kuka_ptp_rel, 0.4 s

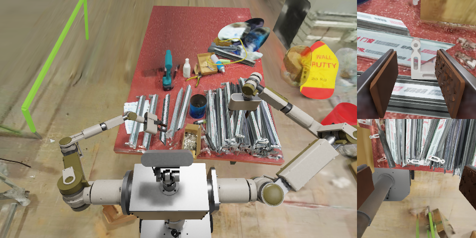R joints 25 38 -104 -70 -105 -125, 433 -375 373, 1 0 -100, -2 -100 0, 84. L joints 21 59 -82 -113 41 57, 527 64 75, 5 -75 -66, -100 -5 -2, 36. Camera -173 -36 1279, 54 0 -84, -1 -100 -1

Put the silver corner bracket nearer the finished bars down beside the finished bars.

L: PTP_REL {A1 1.49, A2 4.32, A3 6.34, A4 -3.21, A5 0.81, A6 4.78}
L: GRIP(37.1)
